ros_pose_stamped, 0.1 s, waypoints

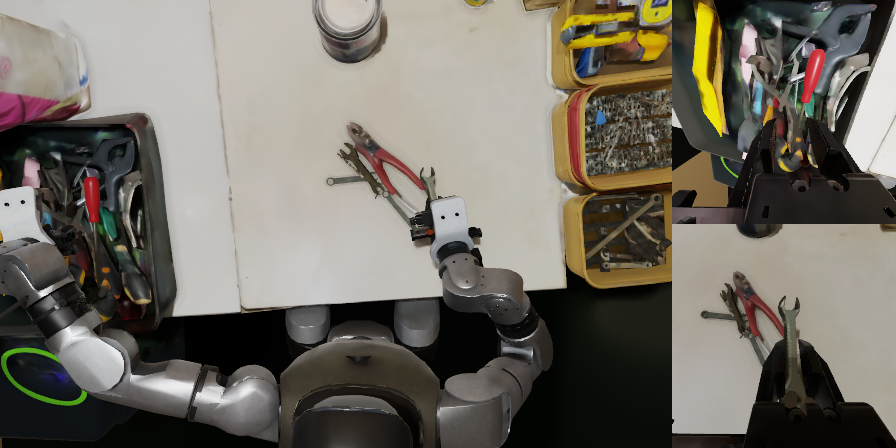R 254 -122 85, 66 15 -73, 21 -98 0, 14. L 213 474 170, 15 23 -96, 18 -96 -20, 32. Camera 292 -7 874, -9 6 -99, 0 -100 -6
right_pose: {position: {x: 0.2536, y: -0.1219, z: 0.0845}, orientation: {x: -0.926, y: -0.097, z: -0.362, w: 0.041}}
right_gripper: {position: 0.0138}
left_pose: {position: {x: 0.2129, y: 0.4741, z: 0.1698}, orientation: {x: -0.987, y: -0.079, z: -0.087, w: 0.109}}
left_gripper: {position: 0.0316}

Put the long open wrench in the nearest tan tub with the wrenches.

right_pose: {position: {x: 0.2761, y: -0.1772, z: 0.0996}, orientation: {x: -0.925, y: -0.031, z: -0.378, w: 0.016}}
right_gripper: {position: 0.0000}
left_pose: {position: {x: 0.2128, y: 0.4747, z: 0.1698}, orientation: {x: -0.986, y: -0.080, z: -0.089, w: 0.112}}
left_gripper: {position: 0.0323}
